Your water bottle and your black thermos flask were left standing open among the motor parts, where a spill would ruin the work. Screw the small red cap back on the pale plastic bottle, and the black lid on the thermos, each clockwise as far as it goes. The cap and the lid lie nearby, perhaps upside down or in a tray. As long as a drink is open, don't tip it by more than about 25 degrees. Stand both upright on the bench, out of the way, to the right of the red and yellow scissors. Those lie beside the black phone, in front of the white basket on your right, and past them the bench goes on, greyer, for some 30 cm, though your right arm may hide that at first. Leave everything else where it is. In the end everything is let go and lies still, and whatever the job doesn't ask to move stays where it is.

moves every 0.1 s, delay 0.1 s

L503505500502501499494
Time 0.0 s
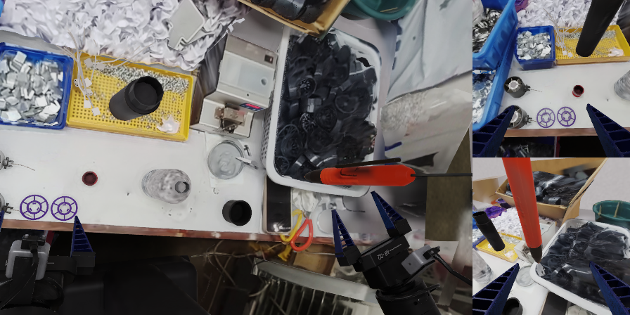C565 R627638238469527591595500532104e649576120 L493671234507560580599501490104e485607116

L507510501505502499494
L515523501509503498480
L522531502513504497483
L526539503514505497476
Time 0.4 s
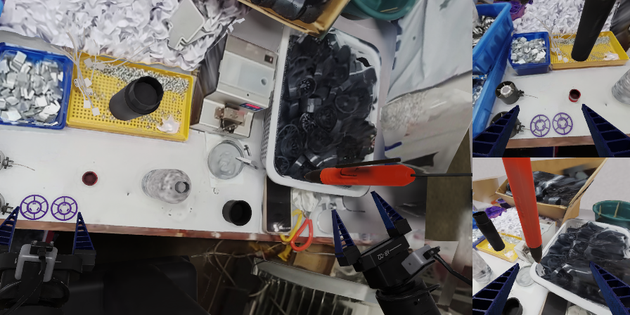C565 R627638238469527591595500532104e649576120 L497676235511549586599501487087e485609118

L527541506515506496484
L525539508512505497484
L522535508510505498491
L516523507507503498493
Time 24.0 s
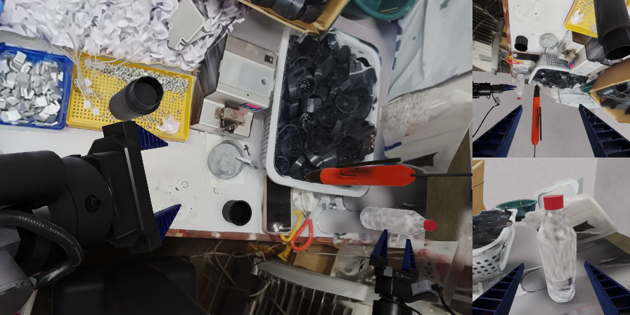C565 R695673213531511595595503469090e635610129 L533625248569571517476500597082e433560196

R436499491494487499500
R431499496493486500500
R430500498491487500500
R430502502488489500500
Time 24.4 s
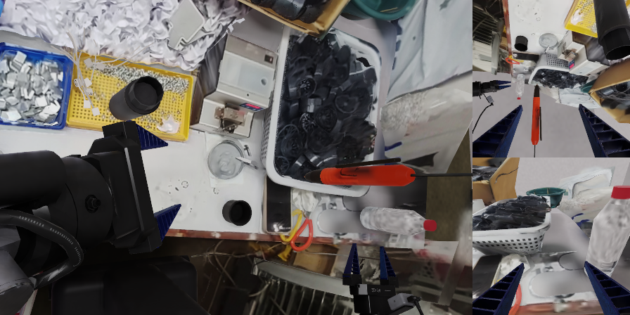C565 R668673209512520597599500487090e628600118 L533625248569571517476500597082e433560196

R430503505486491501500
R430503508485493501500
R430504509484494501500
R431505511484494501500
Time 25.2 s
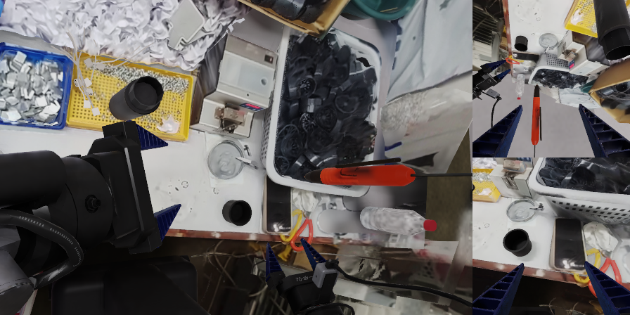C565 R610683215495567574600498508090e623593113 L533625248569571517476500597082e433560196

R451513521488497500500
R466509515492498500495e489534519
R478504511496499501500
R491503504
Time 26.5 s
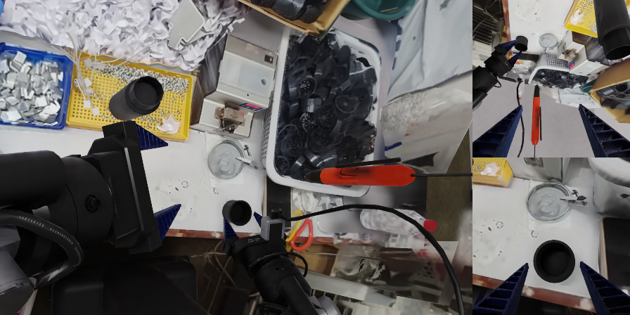C565 R594697229493576564599499512075e621615128 L533625248569571517476500597082e433560196

R499507504499500500460
R500502501500500500460
R501500500500500500460
R501500499500500500460
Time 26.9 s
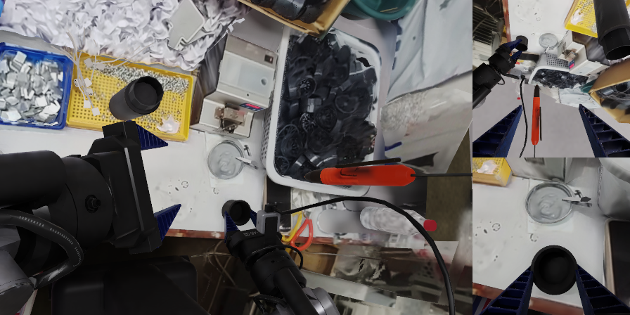C565 R593698230492576564599500512055e622617131 L533625248569571517476500597082e433560196

R501501499500501500460
R501500499500501500460
hold
hold
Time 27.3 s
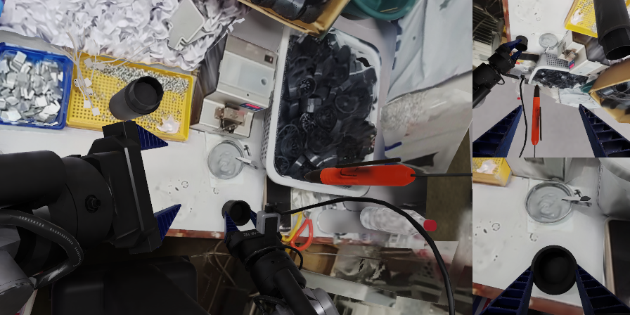C565 R593698230493576564599499512055e622617131 L533625248569571517476500597082e433560196

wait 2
R500495499
R500489497
R494477493499499506490
R488467490498499511490e528486495
R480459492497499521490
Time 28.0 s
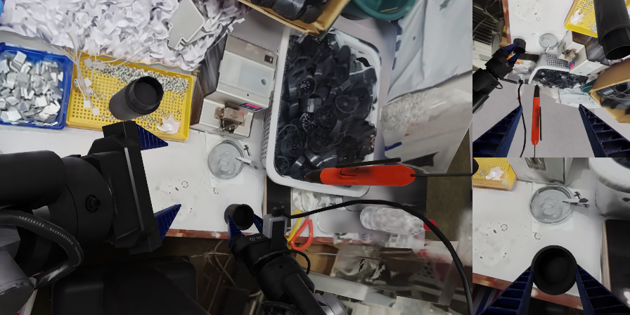C565 R592692227488577563599505512055e627614129 L533625248569571517476500597082e433560196

R470455492496499530490
R470452496496499533490
R467453495495498536490
R468455498496498537490
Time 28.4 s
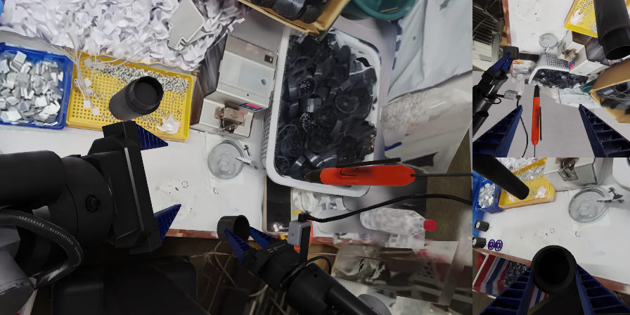C565 R579673223453568556586551510055e648604135 L533625248569571517476500597082e433560196

R469459500495499536490
R471467507494499535490
R472472514494498535490
R477478523494498536490e511496608
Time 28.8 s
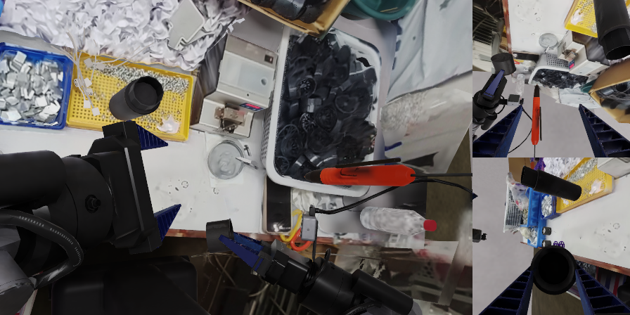C565 R565655224423538551547588505055e668593160 L533625248569571517476500597082e433560196

R475475528494497541490e489518585
R472472530493495545490e474535566
R469472530494494545490e461548549
R470476530495496541490e452553535
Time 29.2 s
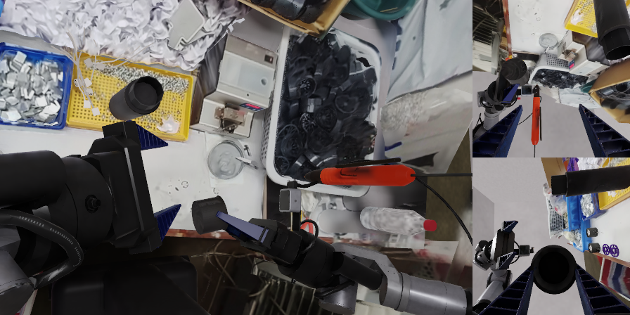C565 R555644235413497549494600495055e664600188 L533625248569571517476500597082e433560196

R473481530496498535490
R477483527496499531490
R479484525496499528490
R486490519497500520490
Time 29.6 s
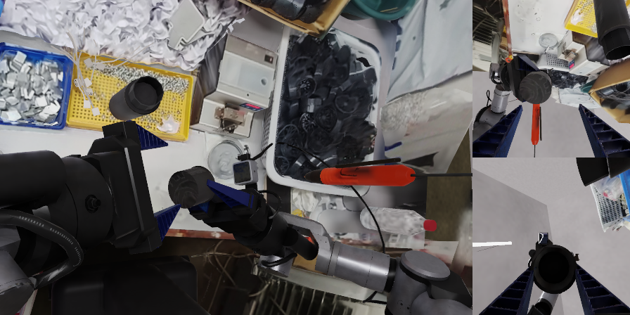C565 R544634247424456548444581485055e643619198 L533625248569571517476500597082e433560196

R491494513499501512490e469515498
R497498506499501505490e486508495
R500500502
hold
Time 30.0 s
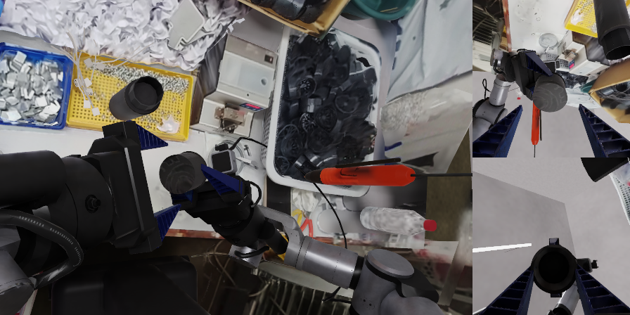C565 R541631251432446550431571483055e631626199 L533625248569571517476500597082e433560196

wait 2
L504504500
L508508501
L514513501500500500491
L517517503500500500491
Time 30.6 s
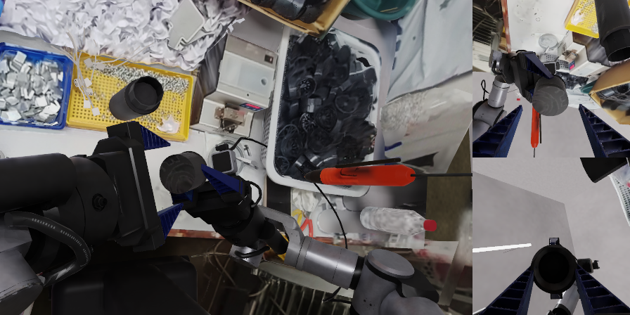C565 R541631251432446550432571483055e631626199 L535627248569571517476500597081e434562198

L513513502500500500492
L508508502
L504503501500500500460
L502501500499500499460
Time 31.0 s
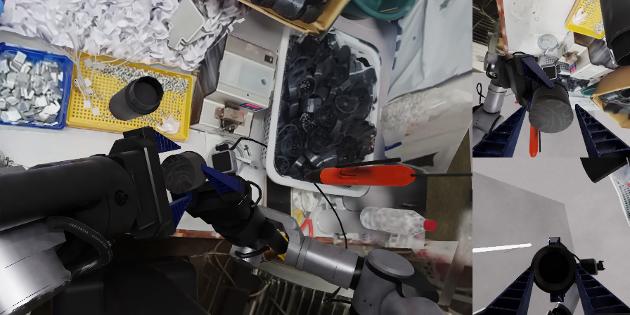C565 R541631251432446550432571483055e631626199 L540632249568571517476500597064e435567202

L501500501500500500460
L501500500500500500460
L501500500500500500460
L501500500500500500460
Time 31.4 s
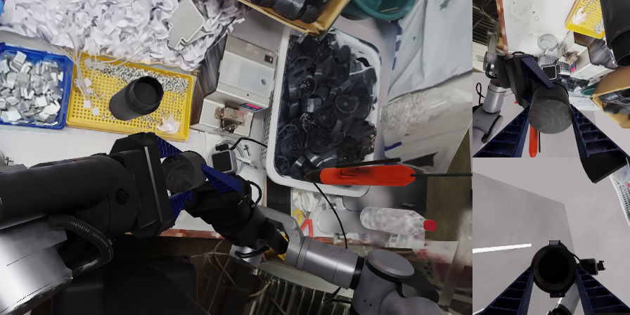C565 R541631251432446550431571483055e631626199 L540632249568571517476500597055e436567203

hold
hold
hold
hold
R500500500501500500519
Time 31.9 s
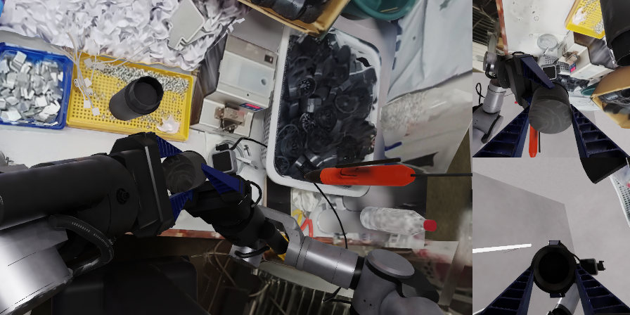C565 R541631251432446550431571483055e631626199 L540632249568571517476500597055e436567203

R500500500501500500519
R500500500500500500515
hold
hold
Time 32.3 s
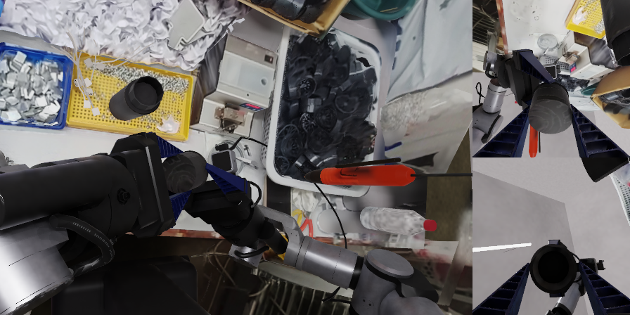C565 R541631251432446549431571484072e631626199 L540632249568571517476500597055e436567203

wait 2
R503503498501500499500
R506506495502501497500
R512512490504502494500
R517515485506502492500
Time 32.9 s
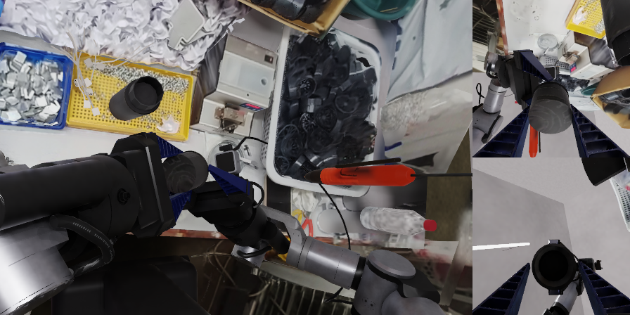C565 R543633250431447549433573487072e632625198 L540632249568571517476500597055e436567203

R516517488511505485500 L499500503498498502490
R513517492514507480500e523493485 L498500507497496504490
R507512497517508477507e525491485 L495500517494491509490
R504510503520511474507 L493500524491486512490
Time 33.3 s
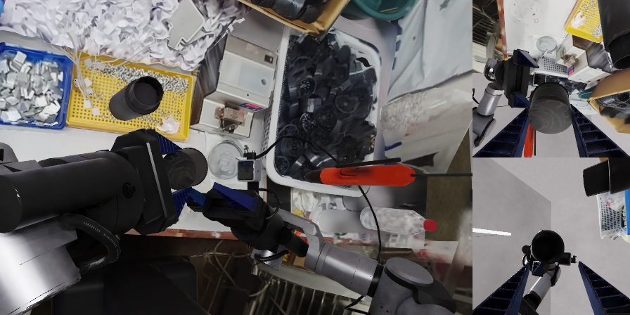C565 R548640246423456546454588507074e641623194 L539632251564575517470504595055e438566206

R502507504521510473507 L494497530491483515490
R502507503521510472500 L492498531490482517490
R501507503521510472505 L493498533490482517490
R501506503521510473500 L492500533489481517490
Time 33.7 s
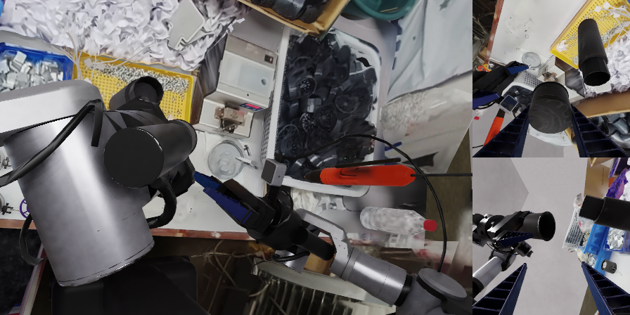C565 R549646248415478548503589545083e652617188 L535632264537591517442509581055e450564220

R501507504521510473506 L492502533489481517490
R501508505520510473505 L491503533489481517490
R497513512520510474507 L492504530490482515490e548502525
R494517519520510475505 L492504528491483514490e548503520
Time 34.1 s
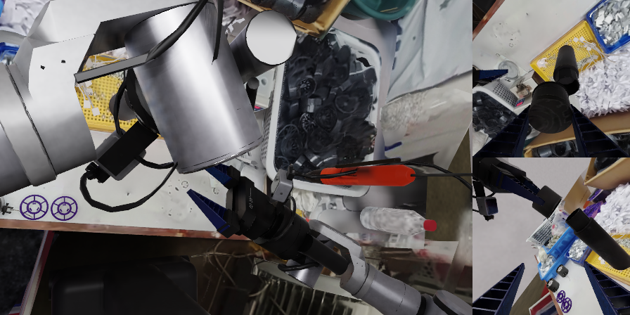C565 R549651250417495556540565565090e654616180 L532633275513599508423505564055e465562232

R491524527519510475507 L495503520493487509490
R489529533518510476506 L496501513496492506490
R490529533516509478507 L497501506498496503490
R491528530515508479505
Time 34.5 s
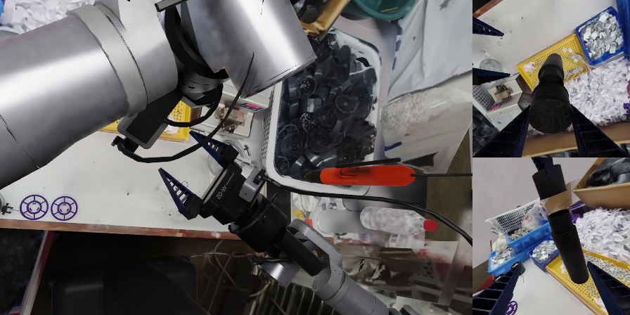C565 R544661262426505567566523572098e641625173 L531634282501600501414500551055e479563238

R494520521510506486500
R497514513505504492500
R500508506503502495500
R500503502
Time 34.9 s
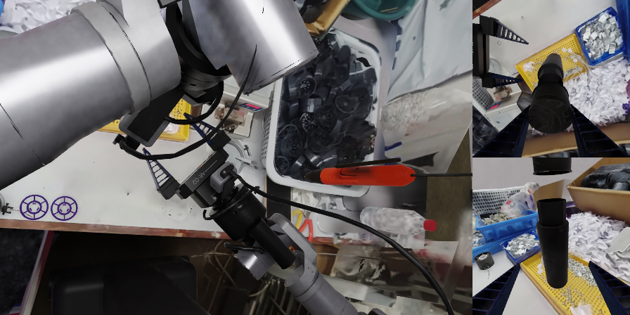C565 R541669270432509573573500568102e629631171 L530634282501600500413500550055e479563238

hold
hold
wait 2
R495500506 L499502499
R490501512 L499504499
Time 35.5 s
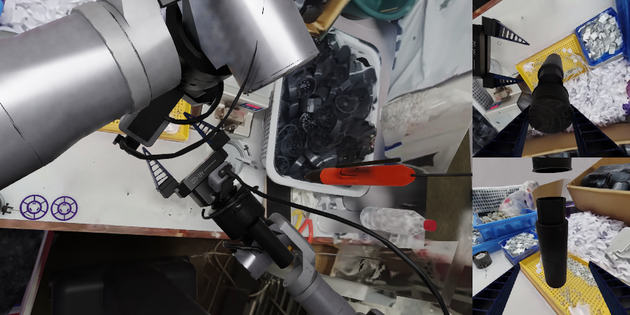C565 R541669270432509573573499568102e627631172 L530634282500600500413500550055e479563238

R480500522 L499508499
R475502528 L499511500
R476501527500500501486 L499513499
R480503524500500500486 L500513499
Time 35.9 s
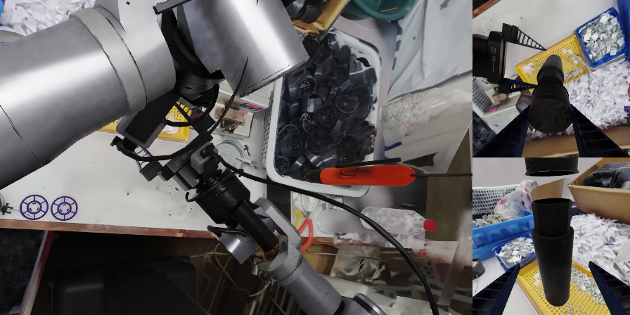C565 R532670280432509573573500568096e619633180 L530638282500600500413500550055e479564238

R486502517500500500486 L500510499
R490500512500500500492 L500507499
R495500506500500500460 L500504500
R498499502501500500460 L500502500
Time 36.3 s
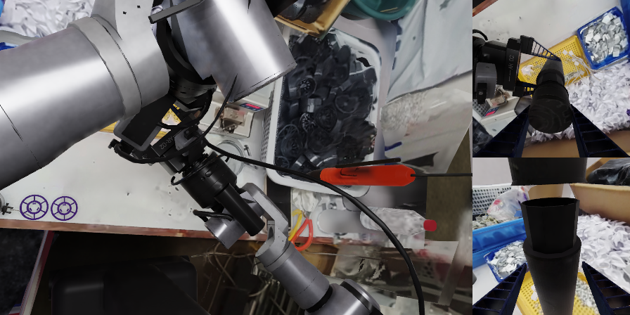C565 R527671285433509573574500568075e614633186 L530641282500600500413500550055e479566238

R500500500500500500460
R500500500500500500460
R500500500500500500460
R500499500500500500460
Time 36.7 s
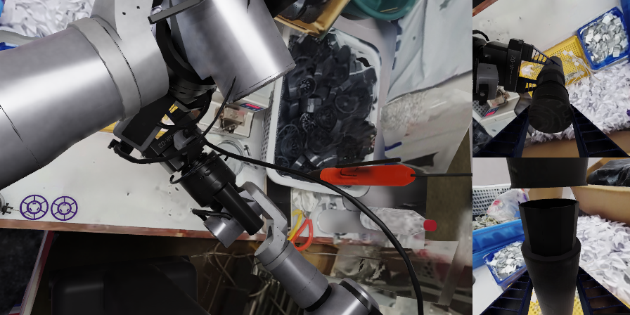C565 R527671285433509573574500568053e614633186 L530641282500600500413500550055e479566238

hold
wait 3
L500502500
L500504500
L500505499
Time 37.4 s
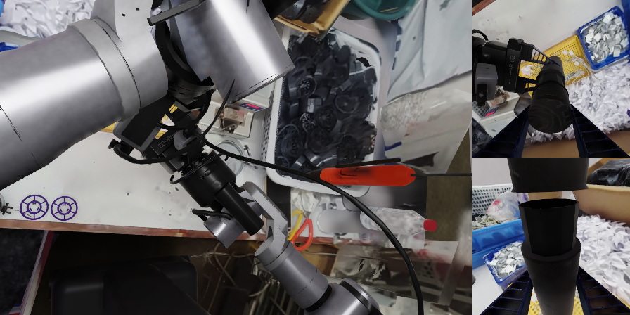C565 R527671285433509573574500568053e614633186 L530642282500600500413500550055e479566238

L500506499
L500506500
L500505500
L500504500
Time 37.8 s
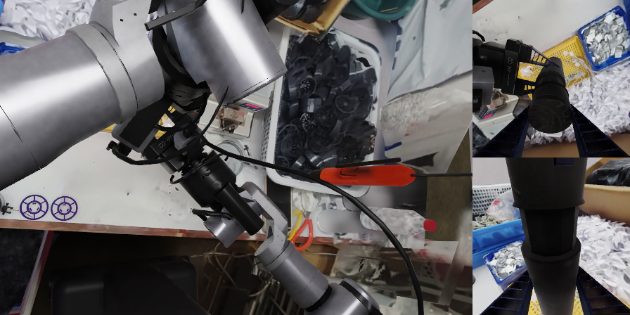C565 R527671285433509573574500568053e614633186 L530644281500600500413500550055e478567238

L500505500
L500506500
L500505500
L500505500
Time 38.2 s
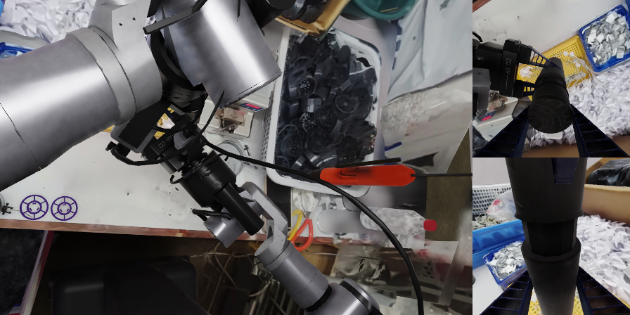C565 R527671285433509573574500568053e614633186 L530646281500600500413500550055e478569238

L500505500
L500506500
L500504500
L500504500
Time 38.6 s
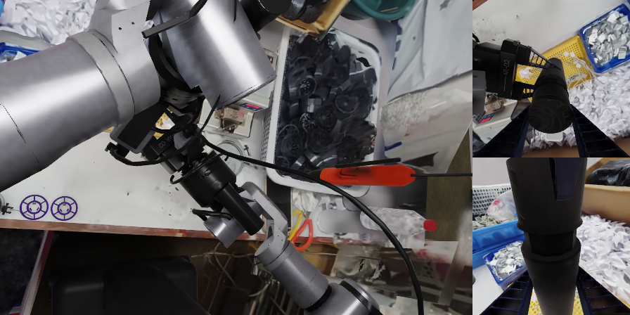C565 R527671285433509573574500568053e614633186 L530648281500600500413500550055e479570238

L500505500
L500506500
L500505500
L500505500
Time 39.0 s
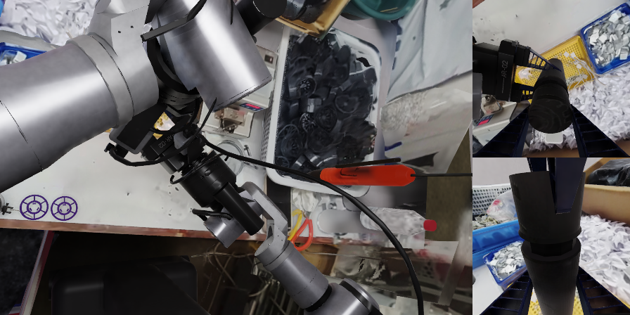C565 R527671285433509573574500568053e614633186 L530650281500600500413500550055e479570238

L500506500
L500505500
L500505500
L500505500
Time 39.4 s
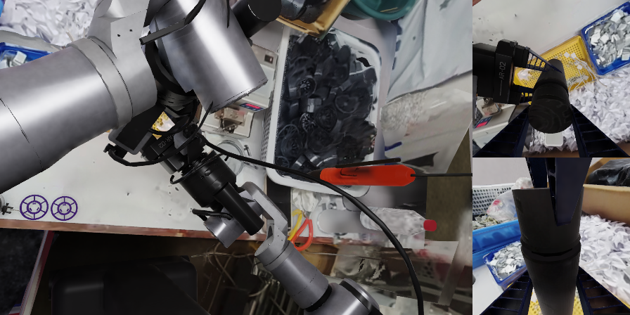C565 R527671285433509573574500568053e614633186 L530652281500600500413500550055e479572237

L500504500
L500504500
L500505500
L500504500
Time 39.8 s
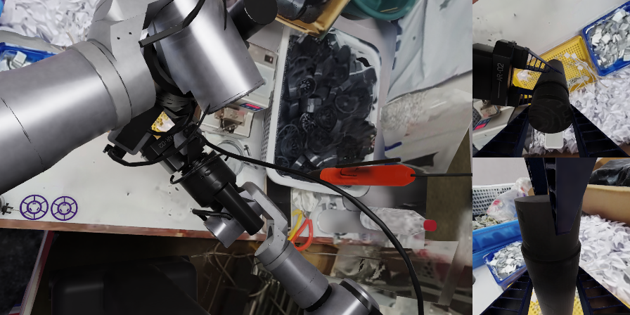C565 R527671285433509573574500568053e614633186 L530654281500600500413500550055e479572237

L500504500
L500500500
hold
L500499500
hold
L500500500500506500490
L500501500500512500490
L500502500500521500490
L500503499500529500490
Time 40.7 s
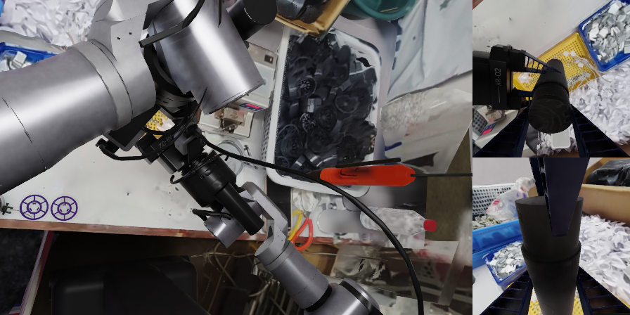C565 R527671285433509573574499568053e614633186 L530654281500600501425500566055e479572237

L501503499499535500490
L500502499499539500490
L500502498499539500490
L501502498500552500490e502508500
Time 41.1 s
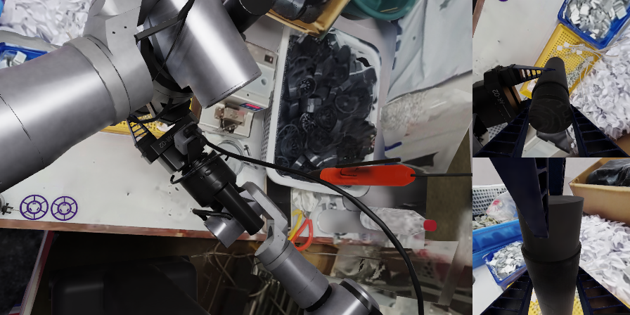C565 R527671285433509573574499568053e614633186 L530654282500600500457500590055e479573238

L501503498499552500490e504510500
L501504497499546500490
L501505497499541500490
L500505497499540500490
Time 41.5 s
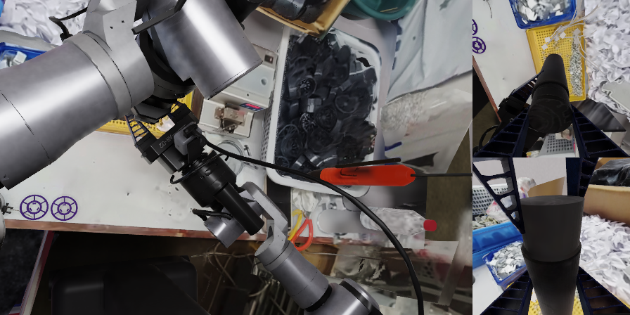C565 R527671285433509573574499568053e614633186 L529654282500600501528499596055e481574238

L500500500500500500490
L500500500500500500490
L500500500500513500490
L500499500500504500490
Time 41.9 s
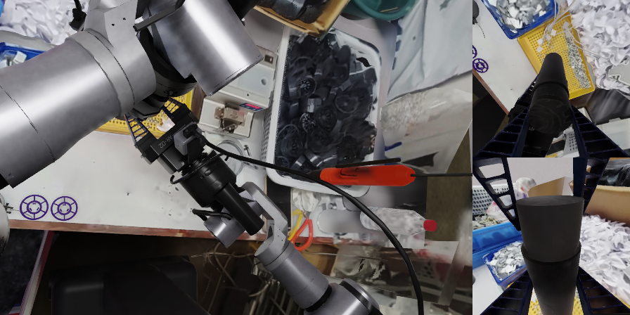C565 R527671285433509573574499568053e614633186 L529654282500600501548499588055e481574238

hold
hold
L500499500500510500490
L500500499500520500490
L500502500500522500490
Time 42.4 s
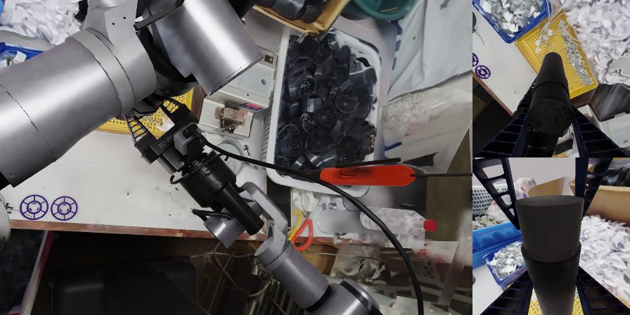C565 R527671285433509573574499568054e614633186 L529654282501600501562499579056e482574238

L500500500500500500490
L500500500500500500490
L500500500500507500490
hold
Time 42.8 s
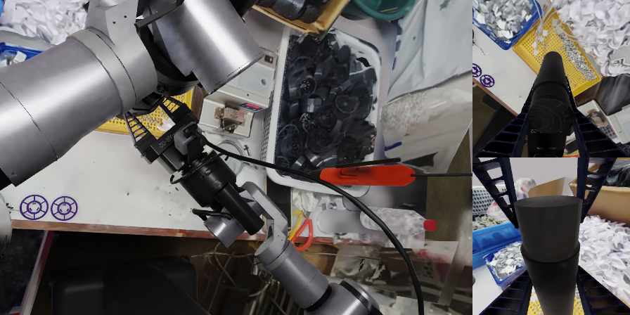C565 R527671285433509573574499568055e614633186 L529654282501600501568499574056e482574238

hold
hold
L500499500
L500498500
L500497500
L500496500
L501496500
L500500500
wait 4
L500499500500500500521
L500499500500500500521
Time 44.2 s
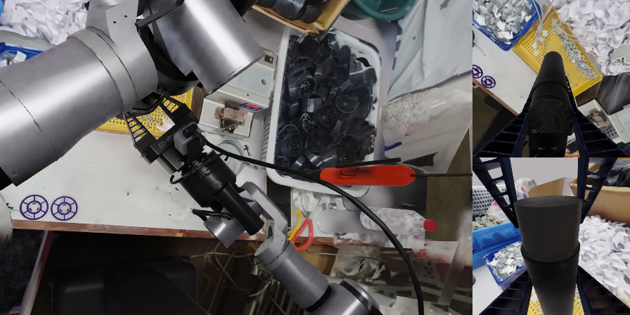C565 R527671285433509573574500568055e614633186 L529654282501600501568499573058e482574238

L500499500500500500517
hold
hold
hold
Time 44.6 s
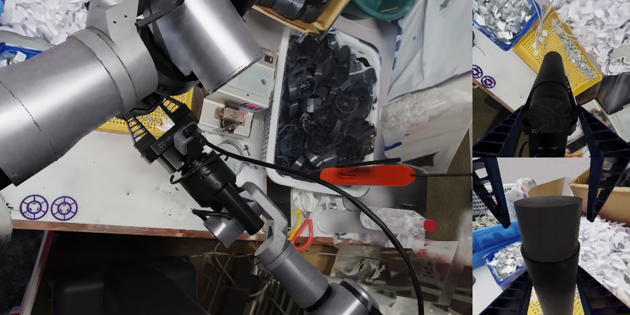C565 R527671285433509573574500568055e614633186 L529653282501600501569499573075e482573238

hold
L500494500
L500489500
L500476501
L500467500
R500495500 L495462502501500500505
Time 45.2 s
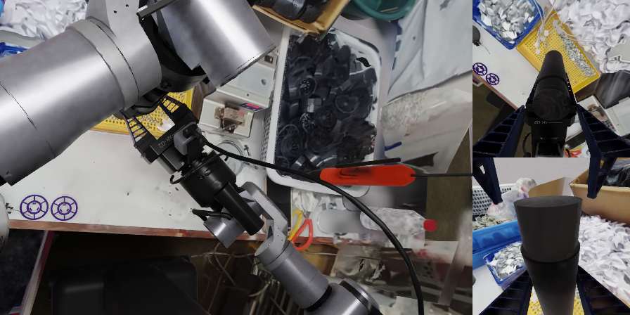C565 R527671285433509573574500568055e614633186 L529646282500600500568499573075e481571238

R501490500 L488463502500500500505
R503477496 L480471503500500500510
R505466493 L475478504501500500508
R516468482501501502490 L480487502500500500507
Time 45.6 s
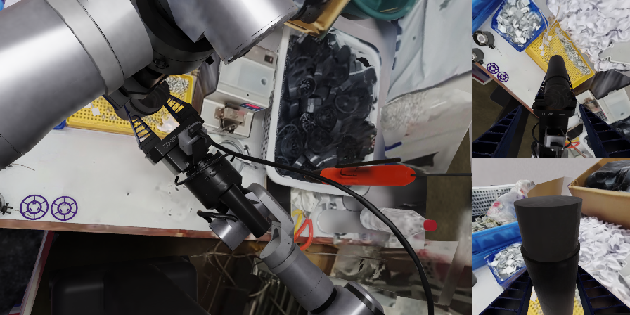C565 R529666284433511574574499567055e617633183 L522633283500600501568499573085e477564237

R526475473501503502490 L488492501
R539487463501505500490 L494497500
R546490458501505501490 L498499501
R549494456501505501490 Le500492500
